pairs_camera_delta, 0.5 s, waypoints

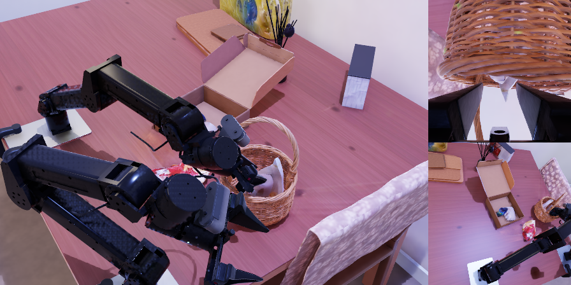R 74 185 800, 89 40 24, 18 -76 62, 88. L 95 70 1064, 75 27 60, -39 -55 74, 46. Camera 854, 0 -77 -64

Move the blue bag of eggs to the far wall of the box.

R: position x=+0 y=+0 z=+0 | L: position x=-45 y=-54 z=-23 rotation rx=+2.5 ry=-0.7 rz=+5.3
